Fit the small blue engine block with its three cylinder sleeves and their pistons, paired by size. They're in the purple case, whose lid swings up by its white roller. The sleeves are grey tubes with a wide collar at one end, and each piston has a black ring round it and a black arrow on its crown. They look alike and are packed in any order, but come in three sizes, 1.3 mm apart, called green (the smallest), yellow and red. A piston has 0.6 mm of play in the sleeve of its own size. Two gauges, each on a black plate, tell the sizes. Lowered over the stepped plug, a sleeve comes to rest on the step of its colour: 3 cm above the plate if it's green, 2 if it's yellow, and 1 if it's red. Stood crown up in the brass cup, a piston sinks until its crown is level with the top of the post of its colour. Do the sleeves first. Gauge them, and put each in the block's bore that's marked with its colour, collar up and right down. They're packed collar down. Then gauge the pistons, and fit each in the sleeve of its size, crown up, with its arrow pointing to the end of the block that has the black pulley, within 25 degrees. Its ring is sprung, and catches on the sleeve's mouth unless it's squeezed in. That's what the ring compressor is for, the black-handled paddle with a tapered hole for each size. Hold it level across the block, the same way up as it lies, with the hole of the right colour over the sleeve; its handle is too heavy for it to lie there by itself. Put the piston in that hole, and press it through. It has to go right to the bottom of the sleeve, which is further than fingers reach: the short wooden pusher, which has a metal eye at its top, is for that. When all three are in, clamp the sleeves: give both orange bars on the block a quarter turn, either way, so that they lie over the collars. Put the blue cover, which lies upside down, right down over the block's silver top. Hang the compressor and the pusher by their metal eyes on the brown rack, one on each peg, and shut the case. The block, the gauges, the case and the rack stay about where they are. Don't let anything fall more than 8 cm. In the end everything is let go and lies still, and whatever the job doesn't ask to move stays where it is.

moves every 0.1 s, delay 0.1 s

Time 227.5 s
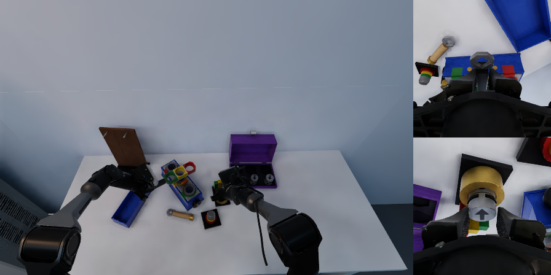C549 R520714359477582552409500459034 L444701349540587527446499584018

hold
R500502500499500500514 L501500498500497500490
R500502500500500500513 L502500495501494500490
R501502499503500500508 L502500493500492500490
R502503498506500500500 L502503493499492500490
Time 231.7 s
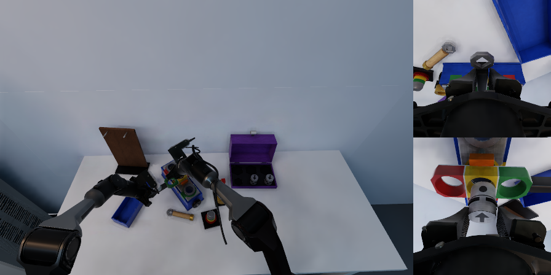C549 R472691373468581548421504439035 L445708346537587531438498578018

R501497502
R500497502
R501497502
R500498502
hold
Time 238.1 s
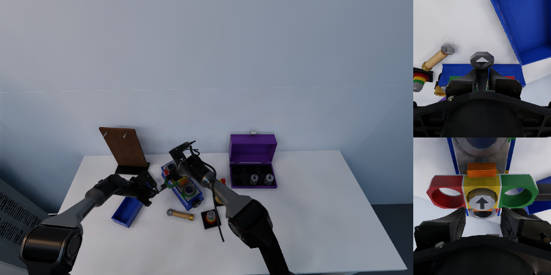C549 R472698375469583546419502442044 L445709347538587531438499579018

R500504501500500500460
R500507501501500500471
R500508500501500500490
R502515497499500499500
R504520494497500498500
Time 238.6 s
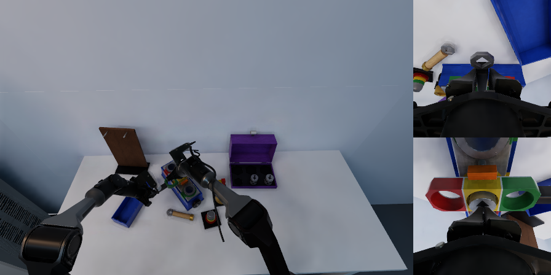C549 R472700375469583546419502442000 L445709347538587531438499579018

R506524492495500496500
R508530489493500495500
R511536486491500493500
R513543483489500492500
R514547481488501491500
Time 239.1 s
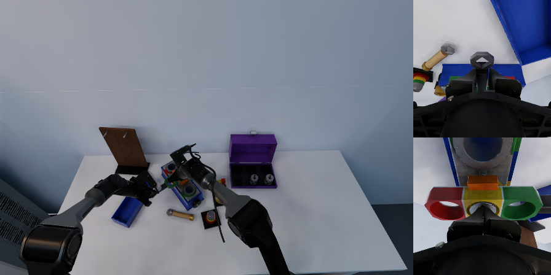C549 R473704374470585544419502441000 L445709347538587531438499579018

R516550479486501490500
R517550479486501489500
R518555477485501488500
R513545484489501491500
R507535491493501494500
R504531495495500496500
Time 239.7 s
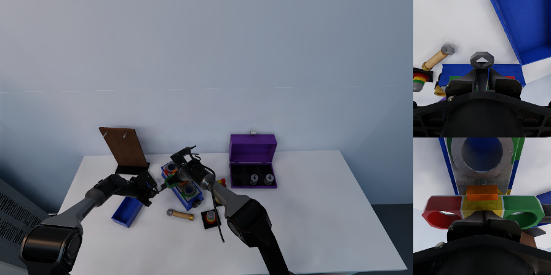C549 R473705374471585543419502441000 L445709347538587531438499579018

R502526498496500497500
R504527496495500496500
R505528494495500495500
R506526492495500495500
R506526491494500495500
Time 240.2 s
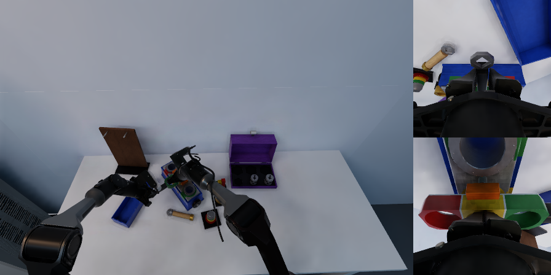C549 R472706375470584544419502441000 L445709347538587531438499579018

R506526491494500495500
R506526491494500495500
R506525491494500496500
R506525491494500496500
R502511496498500498500
R498497501503500501500
R495483504505500503500
R492470507507500505500
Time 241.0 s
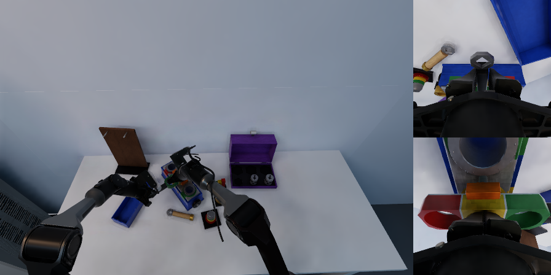C549 R472707376469584545419502441000 L445709347538587531438499579018

R495465504505500503500
R497461501503500502500
R497464501503500502500
R497469501504500503500
R496473502505500503500
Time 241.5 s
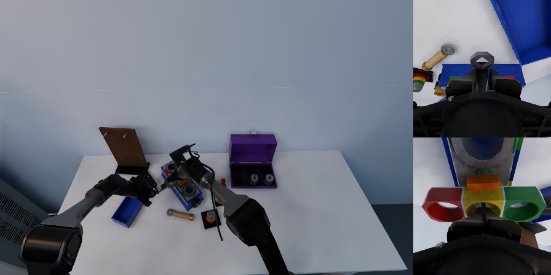C549 R472704375471585544419502442000 L445709347538587531438499579018

R496473503505500504500
R496473503505500504500
R496473503505500504500
R496477503505500503500
R497484502503500502500
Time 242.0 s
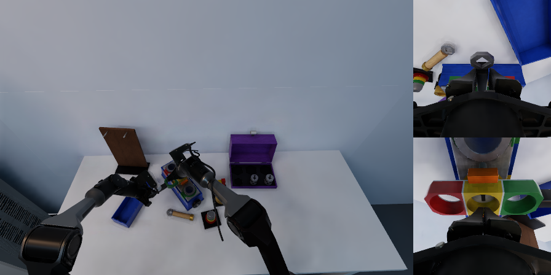C549 R472700376469584545419502442000 L445709347538587531438499579018

R498493501
R499498500
hold
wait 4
R503493501501501500540
R505485501502502501540
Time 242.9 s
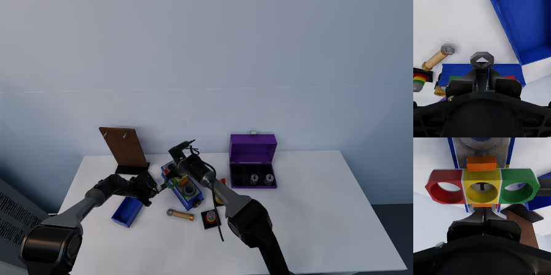C549 R471696376468582547419502442010 L445709347538587531438499579018

R525486500502509501539
R545490500503515500520
R565501502502520500506 L500496500
R576509505502522500500 L501491500
R580514506502523500500 L501488500
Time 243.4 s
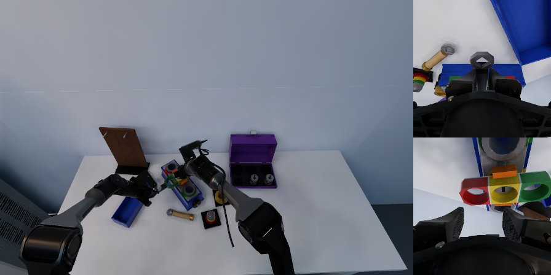C549 R486692375476581554411504455049 L445709346538587531438499579018

R580516505502522500500 L500484501
R579517505501522501500 L500481502
R578518504501521501500 L500480502
R578519503500521501500 L500479503
R577520503500521502500 L500479503
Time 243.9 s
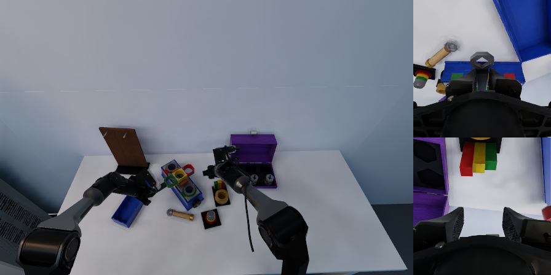C549 R524699376497581559401505489049 L445704346538588529439500579018

R577520503500521502500 L500483504
R578521502500522502500 L500488504
R573522502499521502500 L500491504
R568523501498519502500 L500492504
R548528503498513502500 L500492504
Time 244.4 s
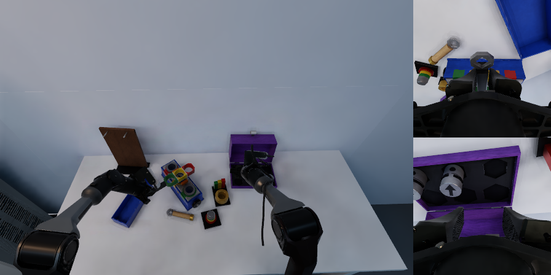C549 R555705377513581557402502520049 L445702345538588528439501579018

R530537503497508501500 L500492504
R514537503497504501500 L500493504
R507534502 L500495503
R504523501 L500498501
R503515499
